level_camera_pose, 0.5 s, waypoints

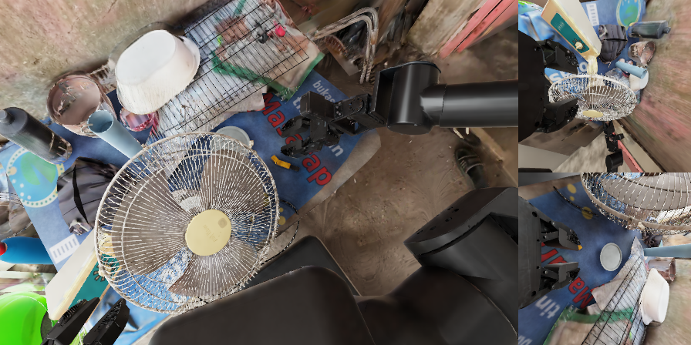R 76 729 317, -65 76 6, 4 -4 100, 30. L -269 565 -68, 28 61 74, 90 -44 3, 59. Camera 793, 1 95 30, 100 -1 0
R519682329435576506504496600030 L433641233528561574590456503059

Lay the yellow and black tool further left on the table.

R530686313434570527538500593038 L433641233528562574590456503059
